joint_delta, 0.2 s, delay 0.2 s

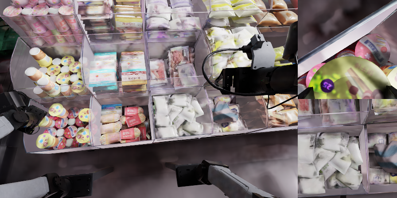R joints -14 76 98 -83 -7 -11, 274 -326 356, 49 1 -87, -2 -100 -2, 98. L joints 23 92 42 -17 -14 -34, 286 449 66, 27 38 -89, 87 -50 5, 60. Camera 83 -38 705, 39 -7 -92, -8 -100 4

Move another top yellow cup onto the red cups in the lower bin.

L512546456558496505489
